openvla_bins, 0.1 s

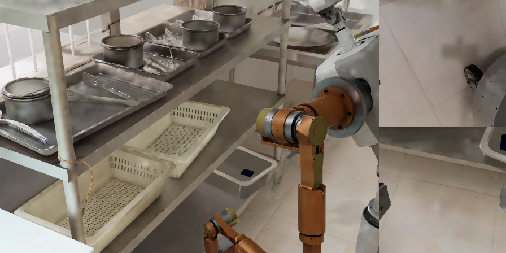R 457 118 2376, -57 64 51, 29 -42 86, 69. L 83 500 1736, 9 71 70, 77 -50 40, 84. Base. Camera 771, 0 -89 -46

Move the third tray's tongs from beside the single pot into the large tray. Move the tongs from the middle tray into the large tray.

130 106 124 129 117 133 208 131 105 133 130 143 127 254 128 128 128
